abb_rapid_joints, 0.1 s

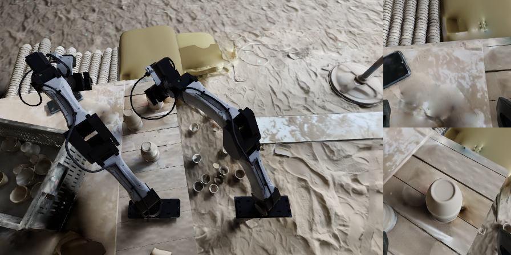R joints 42 128 120 -38 0 0, 447 193 171, 51 46 -73, 67 -74 1, 94. L joints 40 123 124 -55 23 28, 460 510 215, 67 6 -74, 8 -100 0, 93. Camera -115 50 892, 47 1 -88, -1 -100 -2
T_ROB_R: MoveAbsJ [41.9,128.4,119.9,-38.1,0.1,-0.2], vmax, fine, tool0;
T_ROB_R: g_MoveTo 93.6;
T_ROB_L: MoveAbsJ [39.9,123.4,124.3,-54.5,22.7,27.7], vmax, fine, tool0;
T_ROB_L: g_MoveTo 92.6;

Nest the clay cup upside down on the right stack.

Stop;
